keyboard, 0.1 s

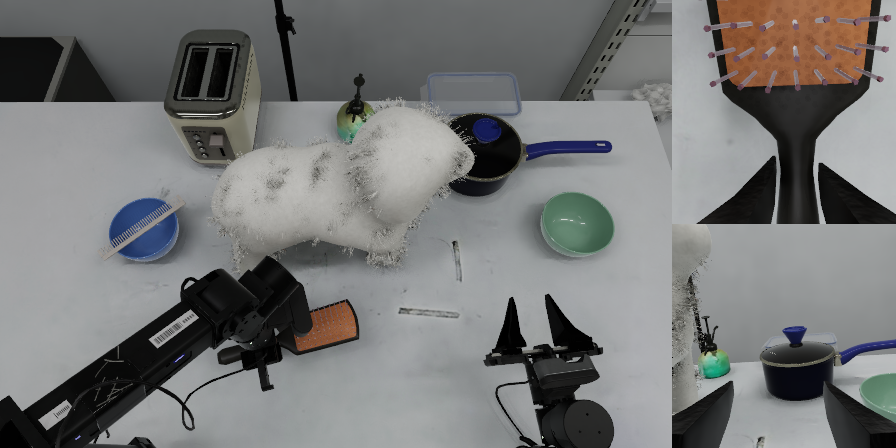R 272 734 226, -10 -11 99, 99 11 11, 56. L -143 817 188, 6 100 2, 25 1 -97, 23. Camera 895, -3 89 45, 100 3 0

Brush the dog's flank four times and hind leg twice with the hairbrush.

R> a10 r16 s3 i3 q4 j1 x1 L> d10 r15 s4 i1 e1 l6 x23
